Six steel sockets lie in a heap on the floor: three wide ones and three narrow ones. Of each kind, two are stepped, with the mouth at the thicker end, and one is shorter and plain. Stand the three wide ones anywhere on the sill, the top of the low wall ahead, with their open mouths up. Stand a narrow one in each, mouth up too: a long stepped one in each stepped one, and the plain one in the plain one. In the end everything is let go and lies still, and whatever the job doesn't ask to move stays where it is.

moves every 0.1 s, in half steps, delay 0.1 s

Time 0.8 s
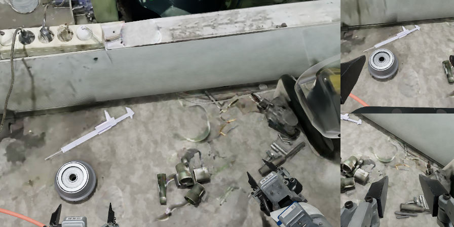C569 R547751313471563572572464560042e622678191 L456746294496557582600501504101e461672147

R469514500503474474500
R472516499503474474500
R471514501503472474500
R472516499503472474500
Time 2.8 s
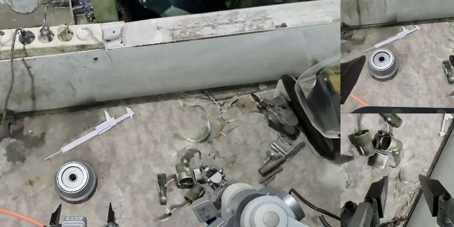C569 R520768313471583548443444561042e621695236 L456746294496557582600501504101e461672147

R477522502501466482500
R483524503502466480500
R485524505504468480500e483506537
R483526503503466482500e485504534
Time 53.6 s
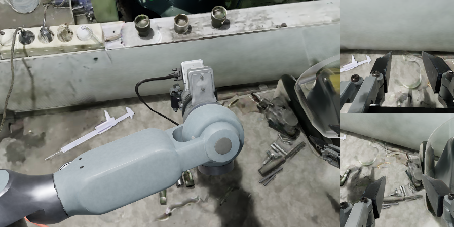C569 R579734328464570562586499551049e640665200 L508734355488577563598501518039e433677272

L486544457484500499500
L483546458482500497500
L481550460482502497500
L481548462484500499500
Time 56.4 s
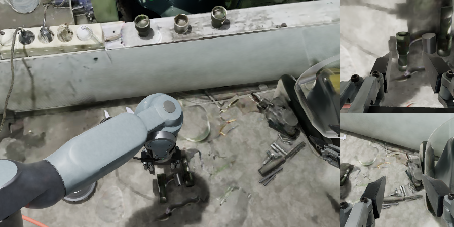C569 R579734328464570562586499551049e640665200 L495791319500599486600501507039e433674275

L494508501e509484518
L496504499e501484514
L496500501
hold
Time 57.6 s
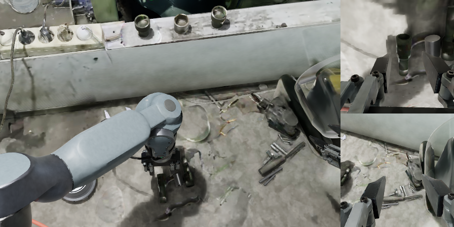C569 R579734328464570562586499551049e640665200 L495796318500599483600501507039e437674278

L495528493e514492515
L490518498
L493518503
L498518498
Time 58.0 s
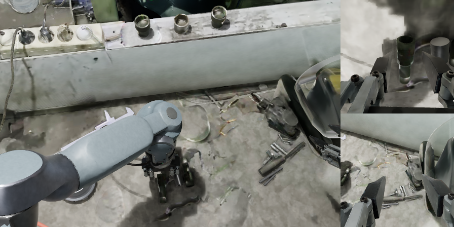C569 R579734328464570562586499551049e640665200 L495802317500599483600501507039e440674279

L497516493
L499510496e508488514
L498506498e507484518
L491500504500502502462
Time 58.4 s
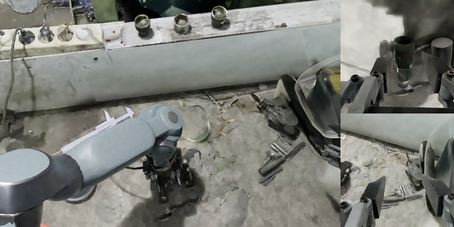C569 R579734328464570562586499551049e640665200 L495805315500598483600501508039e441674280

L495500503498500500462
L498502502500500500474
L500502502500500500479
L500500500500500500479
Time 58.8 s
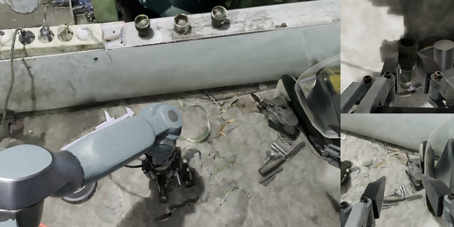C569 R579734328464570562586499551049e640665200 L495805316500598482600501507022e442673281

L498500500500500500479
L500496500
L500490500
L500476500
L500466502
L503476505
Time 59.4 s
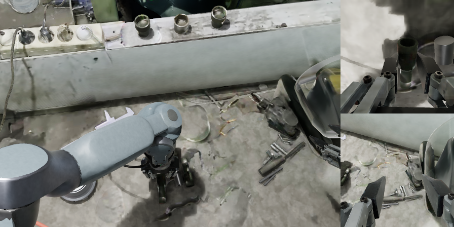C569 R579734328464570562586499551049e640665200 L494802315499598482600502507022e440672281

L507488505e496486509
L507494505e500490508
L499496504
hold
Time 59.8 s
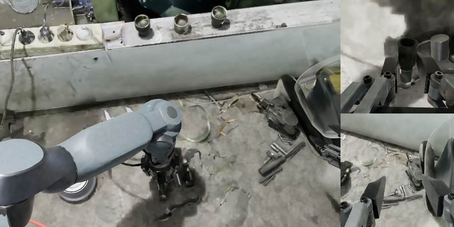C569 R579734328464570562586499551049e640665200 L494800316500598482600501507022e439669282

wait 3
L500478500
L500458500
L503426505509500498490
L509404508519500495490
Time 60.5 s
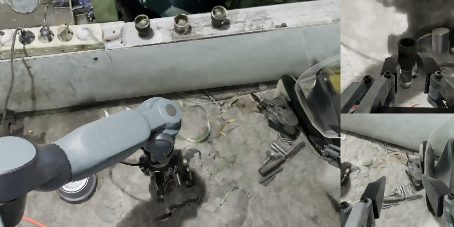C569 R579734328464570562586499551049e640665200 L493794315499599483600503507022e435666282

L512390523523504494490
L516388536525506495490
L510388553529504495490
L508390556529504495490
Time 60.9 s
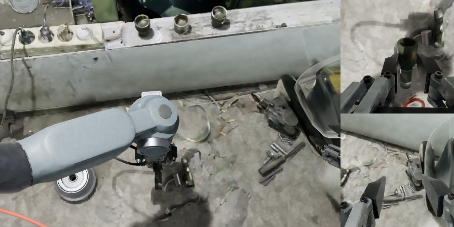C569 R579734328464570562586499551049e640665200 L492774321500600500600500506022e422656280

L506392556527502495490e459470480
L505392560527502495490e462478477
L505394560527502495490
L505392562529502495490
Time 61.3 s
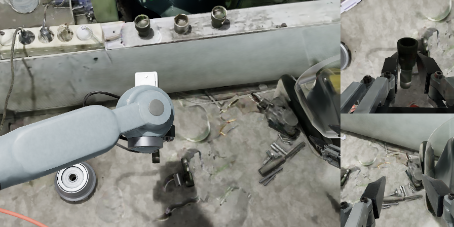C569 R579734328464570562586499551049e640665200 L492753332501598519600498504022e414649277

L500392563529502497490
L500394563529504497490
L499396569529502497490e481488484
L497398569529502497490e483494483
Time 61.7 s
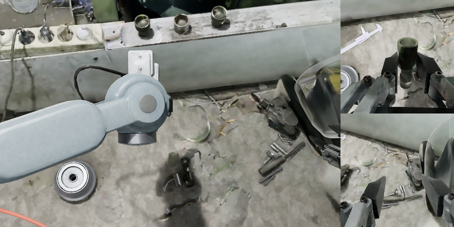C569 R579734328464570562586499551049e640665200 L490733345503592539600497501022e409642275

L499404573527502497490
L496406577527502497490
L491428580529500497490
L490452573529500497490
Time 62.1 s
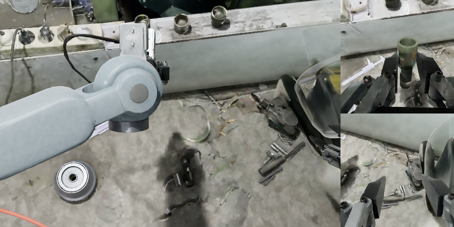C569 R579734328464570562586499551049e640665200 L489715360504582556600496498022e407640273

L494480542516500499490e498516491
L490492541514500499490e500524492
L491492559523500498490
L484494564527498499490
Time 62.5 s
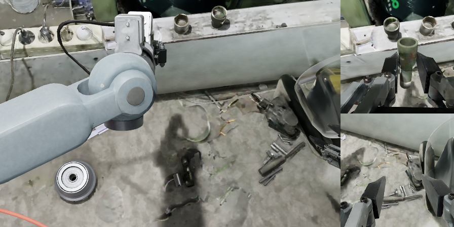C569 R579734328464570562586499551049e640665200 L488710371506573569600496496022e406643271

L488504555527500499490
L493514539524502500490
L492516533524500500490
L492514529524500500490
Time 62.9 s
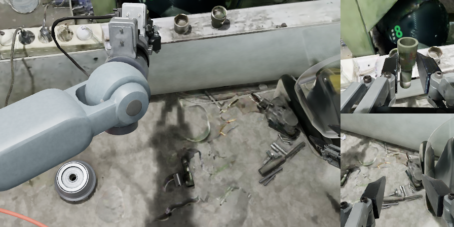C569 R579734328464570562586499551049e640665200 L486709382506557582600496495022e407647270

L494516523524500500490
L494514521524500500490e508540487
L497514518524500500490e510540488
L496508511514498499490
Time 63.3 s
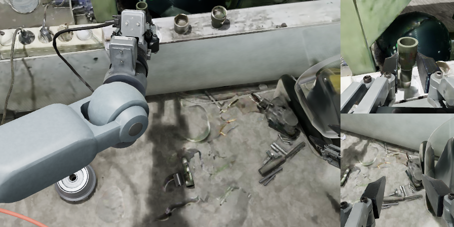C569 R579734328464570562586499551049e640665200 L485710387506540592600498494022e408652269

L496504511512500500490
L497502516518500501490
L496512511516500501490
L496514509510500500490
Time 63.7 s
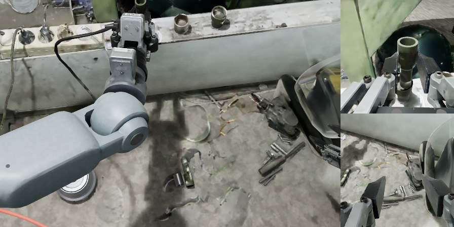C569 R579734328464570562586499551049e640665200 L485710390506528596600499494022e410656268

L495510513508500501490
L497506514508500501490
L499506506
L498504500
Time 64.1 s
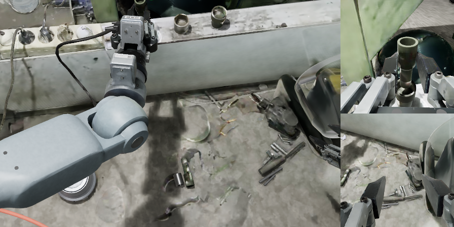C569 R579734328464570562586499551049e640665200 L484711392506522597600500494022e411659268

hold
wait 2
L502508500
L502516500
L502522498
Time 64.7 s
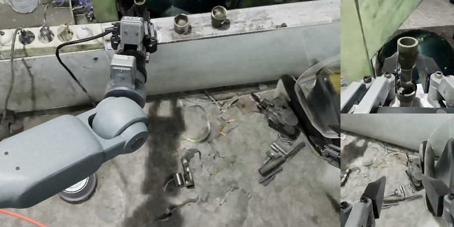C569 R579734328464570562586499551049e640665200 L484712392506522597600500494022e412659268

L500520498
L500512500
L500512500
L502514500
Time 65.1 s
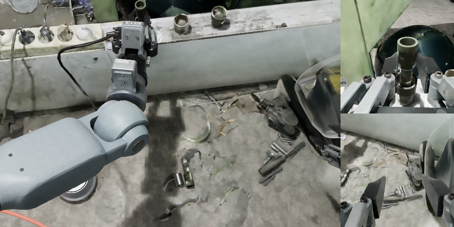C569 R579734328464570562586499551049e640665200 L484715392506522597600500494022e413661269

L500514500
L500514500
L500514502
L500512500
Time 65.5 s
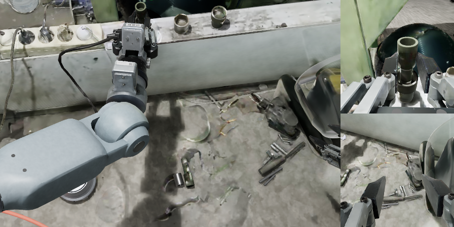C569 R579734328464570562586499551049e640665200 L484717392506522597600500494022e413662269

L500508500
L498508498
L498508498
L498508498
L498506498
L498506498
L500506498
L500506498
L498506498
L498506498500500500516
L500506498500500500516
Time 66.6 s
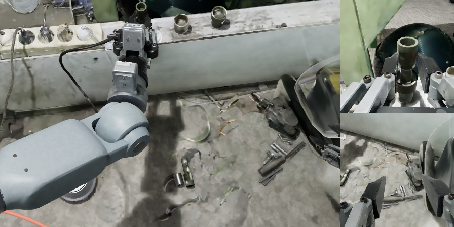C569 R579734328464570562586499551049e640665200 L484718393506521598600500494023e414662269

L500504498500500500513
L502492502
L501490504
L501490504
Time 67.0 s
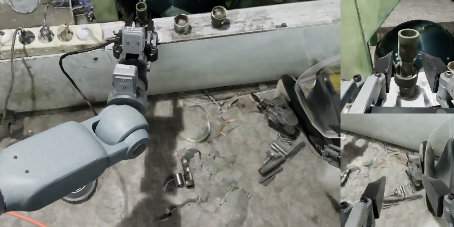C569 R579734328464570562586499551049e640665200 L484720392506522597600500494036e414663268

L502492502
R482510499502490488474 L500486480
R466520498504478476474 L496478455
R456518496506476479482e543476563 L500478437
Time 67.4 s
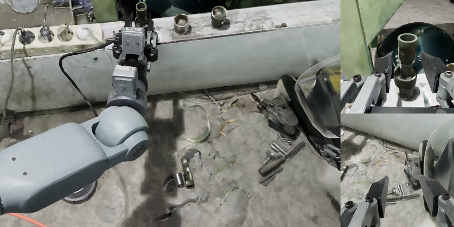C569 R578736328466572561583493555034e642664203 L484717390506521598600500494036e412662267

R462516495505480483495e541474563 L507484428
R467518494503482484500 L511488429
R468516496503482484500 L510496427e477510459
R468516496503480484500e521488561 L508504424e480516454
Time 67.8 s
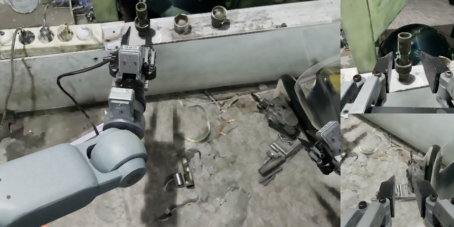C569 R571740327467574559572480566023e649661215 L484713377506521598600500494036e407660261

R470516496503480484500e522484565 L506506426
R472516497503482484500 L490504433
R472518497503482484500 L478512433
R470518498503482484500e505502558 L471524429
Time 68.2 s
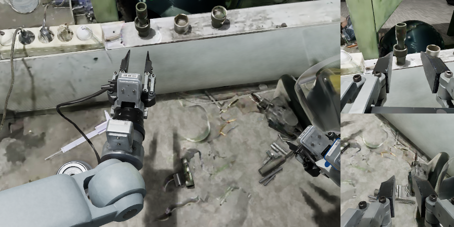C569 R565743327468576556560470574023e652660226 L483713363506520598600500494036e402661252

R470518496501480484500e505502560 L468522433
R472518497501480484500 L463522436e473492440
R472518497503482484500 L459524437e473492438
R470518498503480484500 L456520441
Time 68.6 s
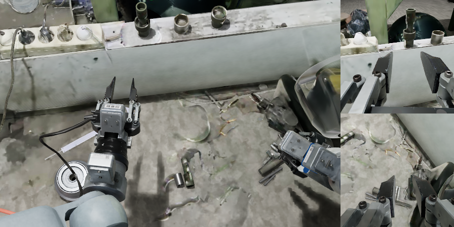C569 R559746327470579553545462581023e652660238 L475717349506521598600500494036e397659242

R472518497501478484500 L455516447
R476518500503480482500 L458522443
R476518500503480482500e482448631 L456526441
R476518500503478482500e469446631 L454526441
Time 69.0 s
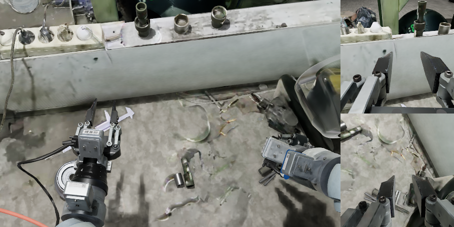C569 R553750326471581550530457586023e652652261 L466720339506520598600500494036e392655232

R477518502504476480500e460446627 L454526441e484480444
R473518501503476482500e449452621 L454526442e486480442
R475516503503476482500 L451520448
R477516502503478484500 L448516452
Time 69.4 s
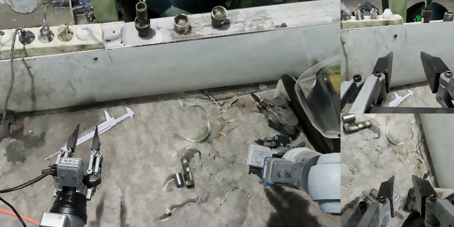C569 R547754325473584547511454588023e644642285 L457724327507521598600499493036e389650222

R475516501503478484500 L449520448
R476518500501478484500e427464584 L450528442
R475516503503478484500 L452528442
R475516503503478486500 L450526444e496478458
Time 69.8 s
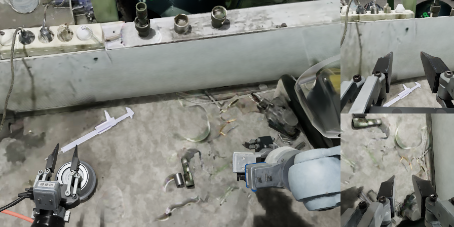C569 R542757325475586544492453588023e630636302 L447727317506520598600499494036e387645214

R475518501503478486500 L450526444e498480459
R477518502503478486500e418472556 L446520449
R471522503501474482500e402470557 L450518454
R465524504502470480500 L446518451
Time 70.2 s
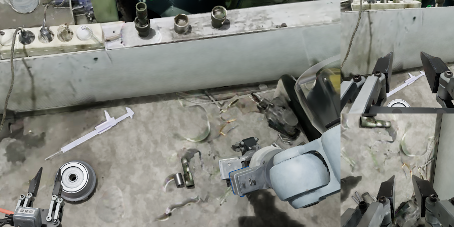C569 R536761324477588541473454585023e614631313 L439731306507521597600499493036e387642205

R461524503504468480500 L457512468e516498428
R463526503501466482500 L469506480e509496461
R463528503501466482500 L485502495
R466528508503468482500e374472521 L495498503
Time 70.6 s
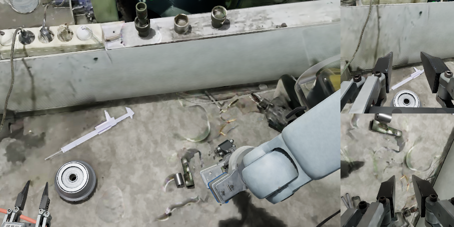C569 R528766323480591536448459575023e592627322 L433733301506522597600500494036e390642193

R463528503501466482500e371472514 L497498504
R464526507501464482500 L496498501
R466530508501468484500 L496498501
R466530506501468484500
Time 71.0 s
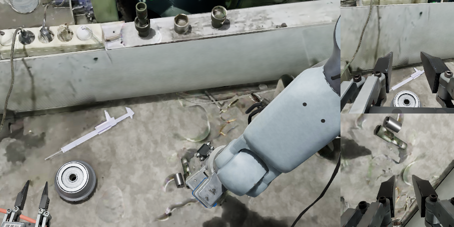C569 R520772323483594531426467559023e570623324 L433733301506522597600500494036e390642193

R468532506499466484500 Le507504483
R468536506499466484500e453522491 Le508504479
R475534512501466486500e489536496
R479536502498468487500
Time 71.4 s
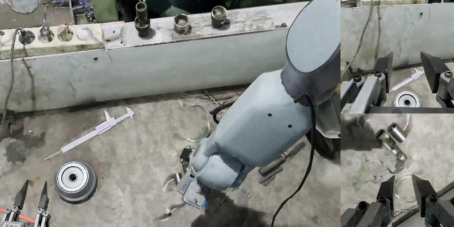C569 R514779323487596526410477538023e557625322 L433733301506521598600500494036e391643191

R486532501496468487500
R487528502496466487500e505532497 L503504496
R493524505498468489500e509530498
R495524503496470489500 Le508506479
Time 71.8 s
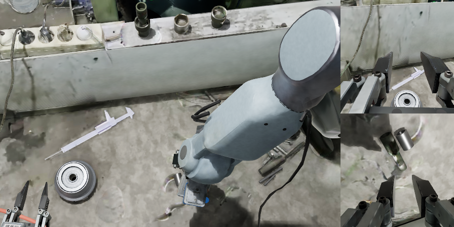C569 R511785324490597521402487513023e556632322 L433733301506522597600500494036e391643190

R498514502497482493500 Le511506476
R495510503499484496500e512518500
R500514500497478493500e516524499
R500516500497480493500
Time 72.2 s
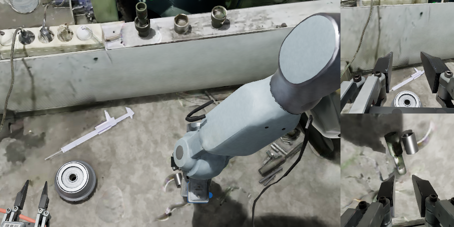C569 R511788324493598518400493497023e557635321 L433733301506521598600500494036e392644188

R496514501497478493500
R498514502496474491500e507522497 Le511508476
R502512502497478493500e521526498 Le513508472
R500508502498492498500 L496498499
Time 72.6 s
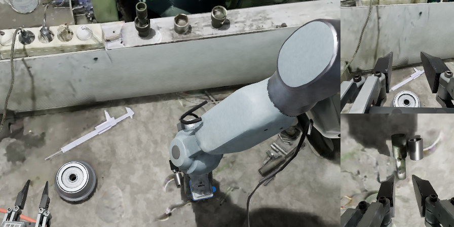C569 R511791324495599514402498479023e557638321 L433733301506521597600500494036e393644186

R496502497
hold
R496500497
hold
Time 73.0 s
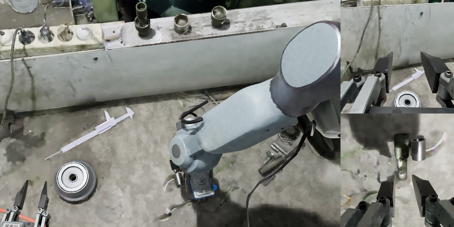C569 R511792324496599514403499477023e559640321 L433733301506521597600500494036e393645185

hold
hold
hold
hold
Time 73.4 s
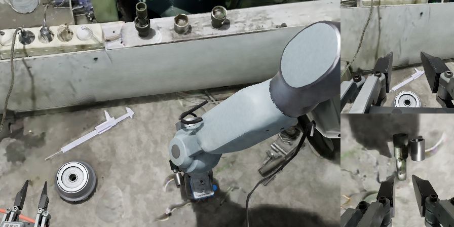C569 R511792324496599514403499477023e559640321 L433733301506521598600500494036e393645185

hold
R500518500
R502536500
R504544503e527556489
R505544507e537562487
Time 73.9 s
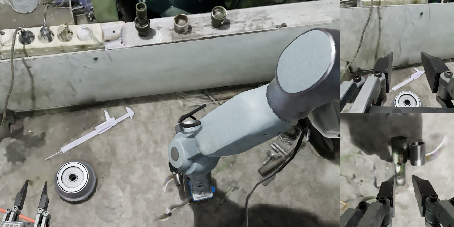C569 R510796324495599514403499476023e558644320 L433733301506521598600500494036e393645184

R503526505
R499518506
R500518508e526534491
R501518504e533540488
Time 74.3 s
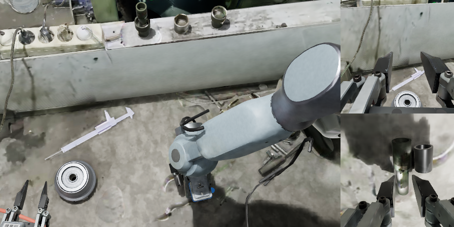C569 R511802325496599514403499476023e563652318 L433733301506521597600500494036e393645184

R502514500
R499506504
R501504504e523518494
R500502502500500500477e523518494
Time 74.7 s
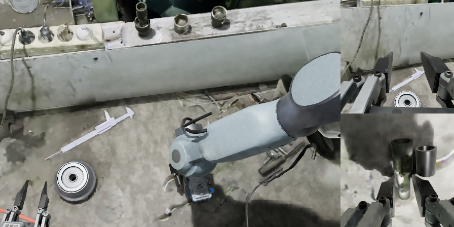C569 R510804325496599514403499476023e566657316 L433733301506521598600500494036e393645184

R502502498500502502477
R502500500500500502482
R504500501500502500482
R504500501500500500482
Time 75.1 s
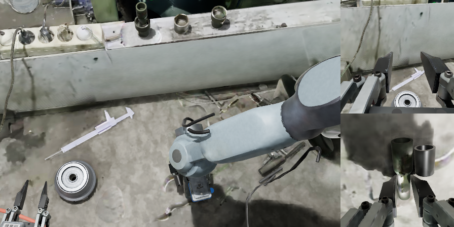C569 R510804325495599514403498477019e569659315 L433733301506521597600500494036e393645184

R502496500
R502490500
R500476502
R497466504e532496504
